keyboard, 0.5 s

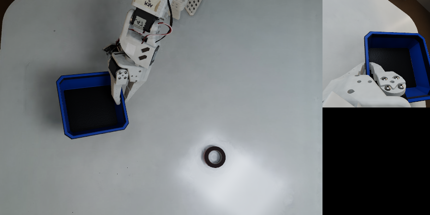R -98 477 93, -36 64 -68, -82 -56 -10, 4. Camera 568, -2 99 16, 100 2 0

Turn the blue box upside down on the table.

> d25 r5 s12 i7 q32 j43 x4
